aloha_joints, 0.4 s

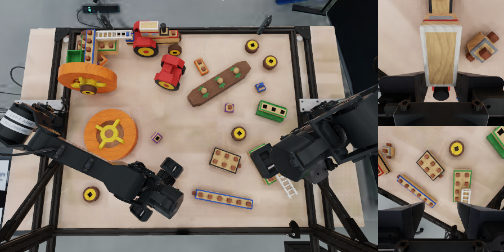R joints 30 81 89 -87 -1 -87, -128 -233 253, -10 15 -98, 44 -88 -18, 51. L joints -29 121 93 -47 2 7, -231 58 67, -16 -21 -96, 81 -59 0, 31. Camera -172 -22 805, 20 0 -98, -1 -100 0
[-0.506, 2.108, 1.622, -0.820, 0.032, 0.128, 0.38, 0.528, 1.413, 1.546, -1.511, -0.014, -1.517, 0.64]

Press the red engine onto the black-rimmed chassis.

[-0.506, 2.129, 1.616, -0.816, 0.032, 0.125, 0.00, 0.528, 1.413, 1.546, -1.511, -0.014, -1.517, 0.65]
